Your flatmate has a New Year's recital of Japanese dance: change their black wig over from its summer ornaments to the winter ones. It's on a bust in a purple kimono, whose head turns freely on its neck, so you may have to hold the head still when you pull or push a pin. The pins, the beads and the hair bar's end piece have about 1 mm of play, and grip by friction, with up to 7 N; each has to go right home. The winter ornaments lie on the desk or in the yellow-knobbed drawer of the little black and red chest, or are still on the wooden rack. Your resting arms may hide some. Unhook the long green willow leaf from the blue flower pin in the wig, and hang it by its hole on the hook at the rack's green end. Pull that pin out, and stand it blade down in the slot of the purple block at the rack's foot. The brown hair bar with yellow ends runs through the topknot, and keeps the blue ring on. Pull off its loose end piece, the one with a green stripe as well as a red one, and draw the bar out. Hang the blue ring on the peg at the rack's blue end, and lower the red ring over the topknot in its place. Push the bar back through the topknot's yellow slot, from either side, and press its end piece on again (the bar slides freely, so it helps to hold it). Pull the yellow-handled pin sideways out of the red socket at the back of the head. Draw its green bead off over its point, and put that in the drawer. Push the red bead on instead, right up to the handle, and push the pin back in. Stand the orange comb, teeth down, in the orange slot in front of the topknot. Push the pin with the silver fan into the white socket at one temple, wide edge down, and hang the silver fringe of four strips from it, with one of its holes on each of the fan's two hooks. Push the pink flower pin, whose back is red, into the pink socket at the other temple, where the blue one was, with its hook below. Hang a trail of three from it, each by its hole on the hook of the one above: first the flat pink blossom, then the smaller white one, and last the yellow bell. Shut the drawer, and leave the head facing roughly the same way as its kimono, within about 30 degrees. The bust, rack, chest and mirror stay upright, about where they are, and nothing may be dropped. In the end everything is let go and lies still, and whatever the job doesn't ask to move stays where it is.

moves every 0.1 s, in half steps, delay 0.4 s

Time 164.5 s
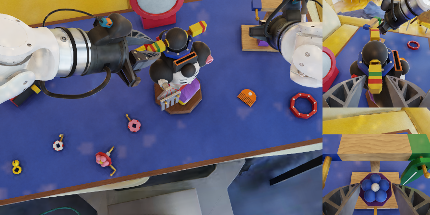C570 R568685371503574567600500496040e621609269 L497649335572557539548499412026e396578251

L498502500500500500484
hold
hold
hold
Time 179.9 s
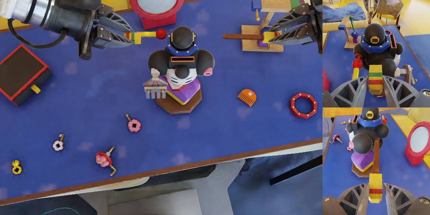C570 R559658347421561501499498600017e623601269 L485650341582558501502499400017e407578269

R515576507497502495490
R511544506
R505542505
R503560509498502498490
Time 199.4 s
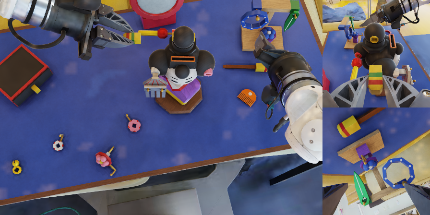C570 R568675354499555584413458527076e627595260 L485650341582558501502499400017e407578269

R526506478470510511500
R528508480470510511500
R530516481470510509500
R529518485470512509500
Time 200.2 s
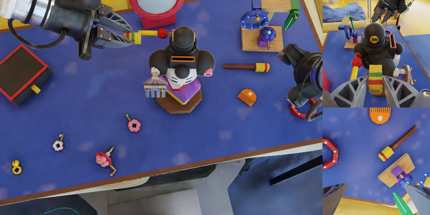C570 R578679340497588548427466559076e630586251 L485650341582558501502499400017e407578269

R527526484468510511500
R527528484468510511500
R524524488472512510500
R522522487476510508500
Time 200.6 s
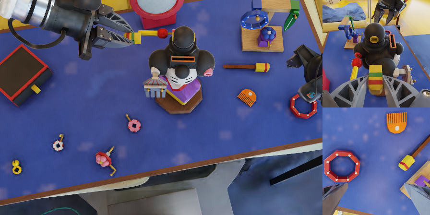C570 R584685335492596525434476571076e630588254 L485650341582558501502499400017e407578269

R518518491481508507500
R511510494489504504500
R507510495491502503500
R508512491489504504500
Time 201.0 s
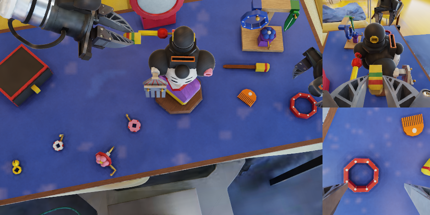C570 R588691330485599504441488580076e628590260 L485650341582558501502499400017e407578269

R508512491487504504500
R510512491488504502500
R505510493489504504500
R508510491489504504500
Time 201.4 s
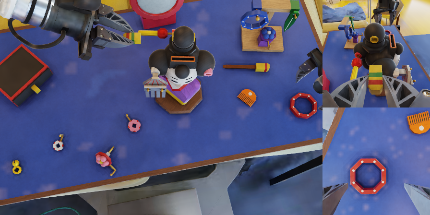C570 R591693329482598495444493582076e627592263 L485650341582558501502499400017e407578269

R505508495494502501500
R502504498
hold
hold
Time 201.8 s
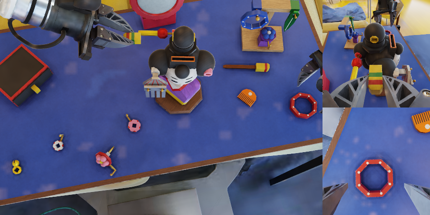C570 R592695327479597488446499584076e626594265 L485650341582558501502499400017e407578269

hold
R496516497500496500500
R492528497500492498500
R490526496500494498500
R492520499
R496518497
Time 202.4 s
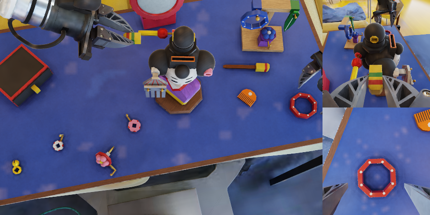C570 R593696327479597486446500584076e626595266 L485650341582558501502499400017e407578269

R496516497
R498510498
R496510497500500500496
R498514498
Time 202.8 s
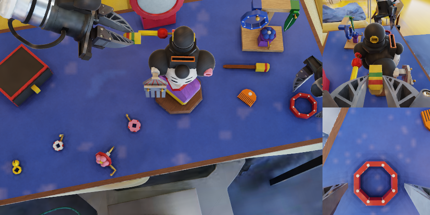C570 R591701327480597486443500582076e625596268 L485650341582558501502499400017e407578269

R496516497
R498510500
R498504500500500500460
R500502500500500500460
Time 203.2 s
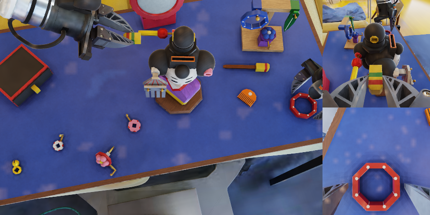C570 R591703326480597486443500582074e624597268 L485650341582558501502499400017e407578269

R498502500500500500460
R498502500500500500460
R498502500500500500460
hold
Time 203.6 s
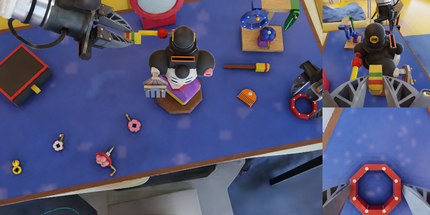C570 R591705326480597486443500582063e624597269 L485650341582558501502499400017e407578269

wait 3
R496474499
R494448501
R467422517502496502490
R440414522502494502490
R420410527504494503490
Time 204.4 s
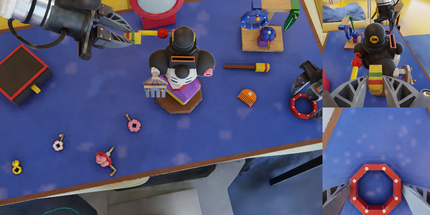C570 R590704325481597485443501582063e624597269 L485650341582558501502499400017e407578269

R418410527504494501490
R417410527502492500490
R417410527502492502490
R418410527502492502490
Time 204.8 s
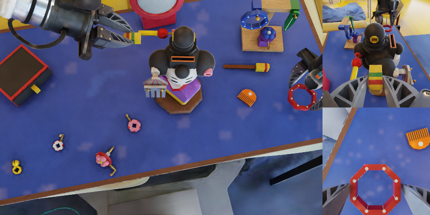C570 R583689327481597484442502581063e624595269 L485650341582558501502499400017e407578269

R421410525502494502490
R423412526502494502490
R429412527502494498490
R429412527502494498490
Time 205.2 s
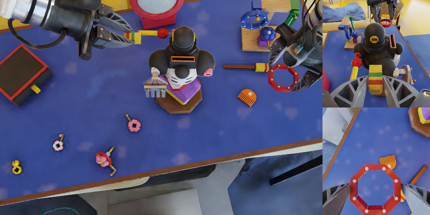C570 R566672332481597484438501579063e620593277 L485650341582558501502499400017e407578269

R429412525502494500490
R427414524500494500490
R425416526
R430446521502496498490
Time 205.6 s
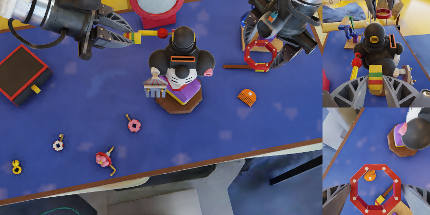C570 R549654337481597483435501576063e612582288 L485650341582558501502499400017e407578269

R433476513
R434490505500496500490e446466519
R455492503e460462508
R471502505
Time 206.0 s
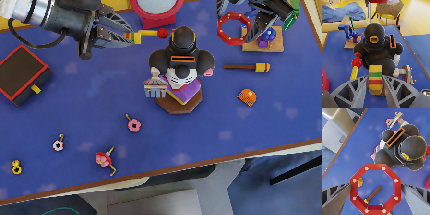C570 R533638341482597482431501573063e599567296 L485650341582558501502499400017e407578269

R467510503500498500490
R466512498
R474508500e475480502
R478504498e476472498
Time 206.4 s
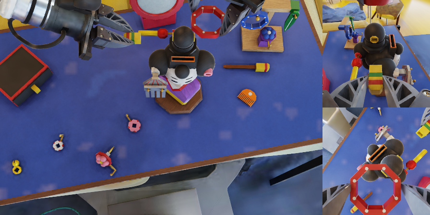C570 R521636342482597482430500571063e589562300 L485650341582558501502499400017e407578269

R488502502502498500490
R488504502
R486504502
R484504499e478484500
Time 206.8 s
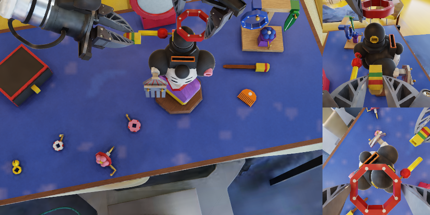C570 R515638342482597481429501570063e584560302 L485650341582558501502499400017e407578269

R484502499e478478498
R493500503
hold
hold
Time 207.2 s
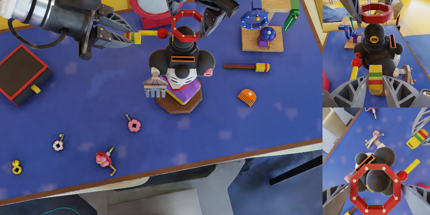C570 R512639342482597482428500570063e582558302 L485650341582558501502499400017e407578269

hold
hold
hold
hold
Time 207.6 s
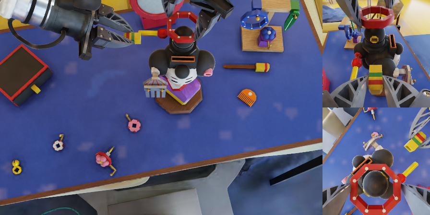C570 R510640342482597482428500570063e579556302 L485650341582558501502499400017e407578269

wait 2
R502508500
R504516501502504500490
R504522499
R505524497502504500490
R504526499e500496498
R505526497e494496499
R504524499
R502524498
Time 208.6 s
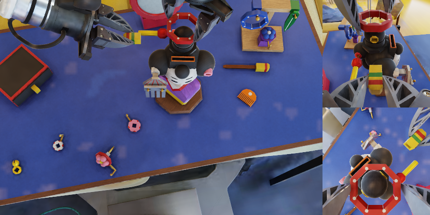C570 R510642343481597484430498571063e580556302 L485650341582558501502499400017e407578269

R501516496
R501514496
R500516498
R502520498
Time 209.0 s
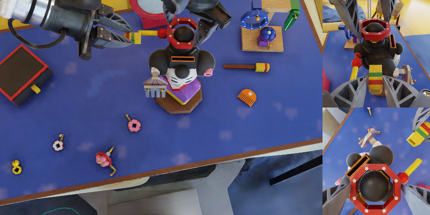C570 R511647343481597485431498572063e580556302 L485650341582558501502499400017e407578269

R502518498
R500518498
R500518498e491498503
R503512496e492496501
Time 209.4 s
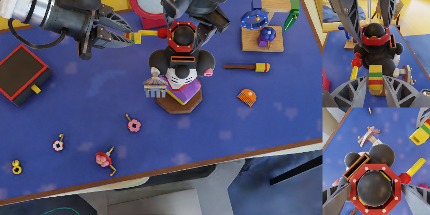C570 R511650343481597485431498572063e580557302 L485650341582558501502499400017e407578269

R504504499
hold
hold
hold
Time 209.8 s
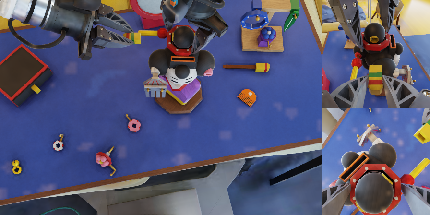C570 R511653342481597484431498572063e579558303 L485650341582558501502499400017e407578269

R500500498498500500514
R500500498500500500514
R500502500500500500512
hold
hold
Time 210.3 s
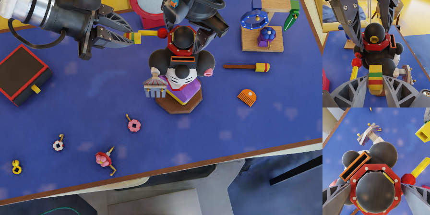C570 R511653342481597484431498572064e579557303 L485650341582558501502499400017e407578269

hold
hold
R502488502
R505474505
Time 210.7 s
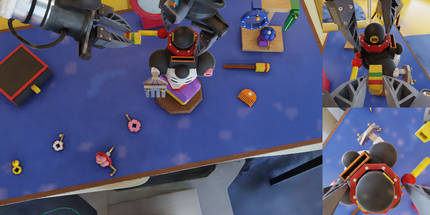C570 R511653342481597484431498572076e579557303 L485650341582558501502499400017e407578269

R513454510
R520442513499504504500
R540468513496512510486
R561500510494518513486
R572518504492520513492
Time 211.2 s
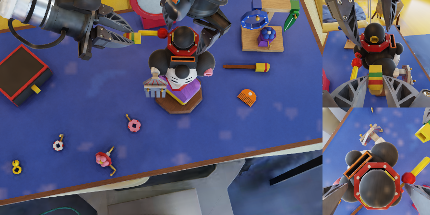C570 R512650342482597483430499572076e580557302 L485650341582558501502499400017e407578269

R540512501495512507500
R533522499495512507494
R543536499494516513494
R559548498494520513500
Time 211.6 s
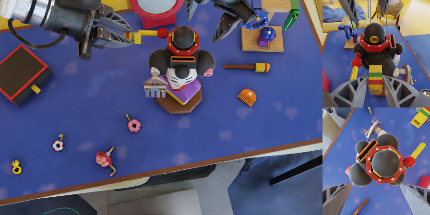C570 R522646345473595482437497578064e589557298 L485650341582558501502499400017e407578269

R537534496494514509500
R535532498494512509495
R544540501496516512495
R559550500494520513500
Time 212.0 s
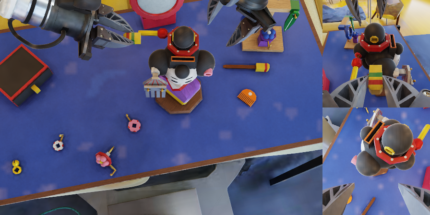C570 R531651345464592482447495584058e598562295 L485650341582558501502499400017e407578269

R539534498496514510500
R538534502497514508495
R542540503496516512495
R557552501494520513500
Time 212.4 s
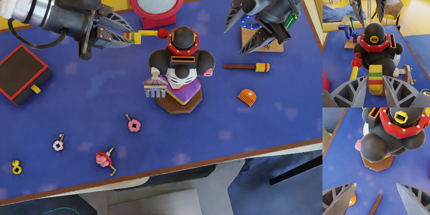C570 R540659345455588483456494590054e606568291 L485650341582558501502499400017e407578269

R538536502494514509500
R536538506494516509495
R541544509496518513495
R554556507494520513500
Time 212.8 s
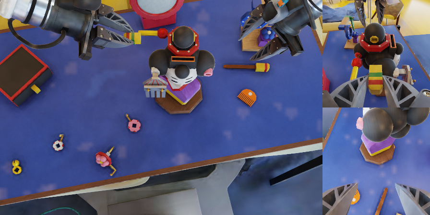C570 R549667345446583486467494594050e612573287 L485650341582558501502499400017e407578269

R537540506497514508500
R535542510497516508493e505534497
R536548514496518513493e500546502
R547558512494520511500
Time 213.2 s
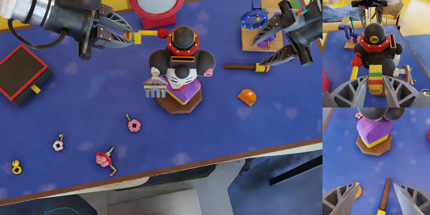C570 R557675346437577490478495598045e614580286 L485650341582558501502499400017e407578269

R533540511497514508500
R525532510497512508500
R522532512499512508500
R523532508497510506500
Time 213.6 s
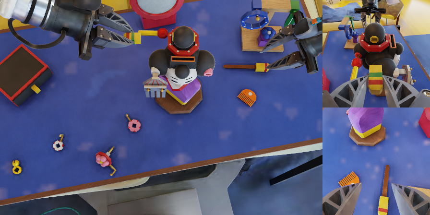C570 R564685348430571496491497599039e614587286 L485650341582558501502499400017e407578269

R513518504
R511514506500504502494
R511512506499504504494
R512516504500504502500
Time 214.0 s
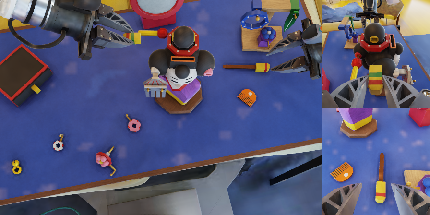C570 R569692350426567501499498600039e612594288 L485650341582558501502499400017e407578269

R509512506500506502500
R507510505500506502500
R508512503500504502500
R508512503499504504500
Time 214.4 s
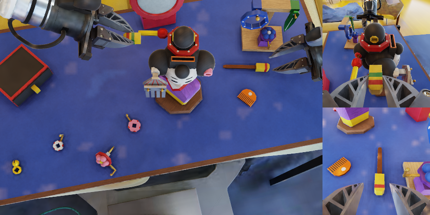C570 R572695351424565502502500600034e610599289 L485650341582558501502499400017e407578269

R506508503
R504504503
hold
hold
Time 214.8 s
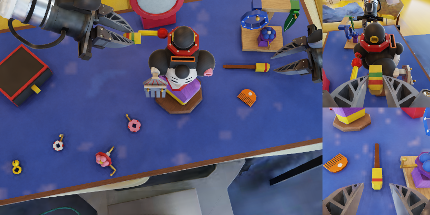C570 R573697351423564505506500600034e609601289 L485650341582558501502499400017e407578269

hold
R486506502500498498500
R475512502
R475510502
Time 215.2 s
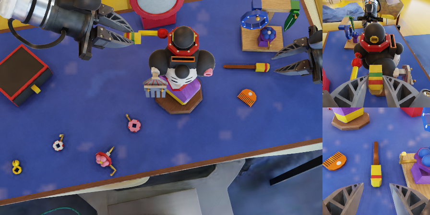C570 R574698352423564505507500600034e608603290 L485650341582558501502499400017e407578269

R486510502500500498495
R488512500500500498495
R486508500
R492506501
R494508499
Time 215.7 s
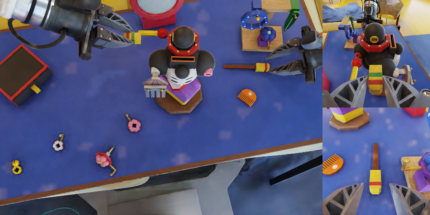C570 R570700352424564505506500600033e607603290 L485650341582558501502499400017e407578269

R492510499
R490510500
R492508497
R496504497498500500471
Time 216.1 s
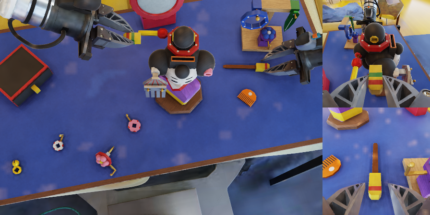C570 R568702352424564505506500600029e606603291 L485650341582558501502499400017e407578269

R500502498498500500471
R502502500500500500484
R502502500500500500484
R500502500500500498484
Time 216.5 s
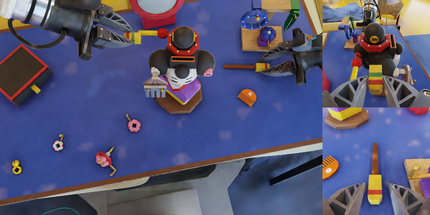C570 R566703352424564505506500600023e606604291 L485650341582558501502499400017e407578269

hold
hold
hold
hold
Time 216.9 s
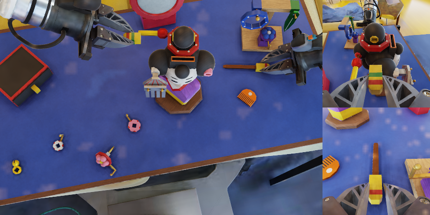C570 R566703352424564504506500600016e606604291 L485650341582558501502499400017e407578269

R502476498 L515500505502508502490
R500450498 L529500509503514505490
R492428499501500504490 L523498506503510505490
R483424491503498507490 L506500503
R486428488
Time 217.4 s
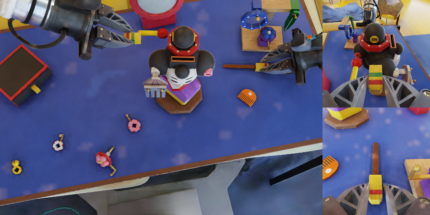C570 R566703352424565504506500600016e607603291 L485650341582558500501499400017e407578270

R484426487
R482424487503498505490
R482422487503498507490
R487454492e519494471
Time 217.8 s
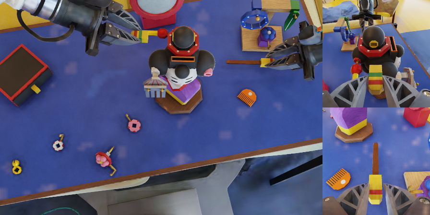C570 R566690350424564504505501600016e613594286 L489649342580560497495501400017e410578273

R485452493e519498469
R484436487501498504490
R482420489505496505490
R487452496
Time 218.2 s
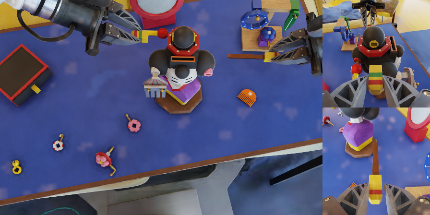C570 R564677347422563504505500600016e620587278 L489650342580560497495501400017e411578273

R474456498503498505490
R461446493
R456436495503498505490
R470456499505498505490
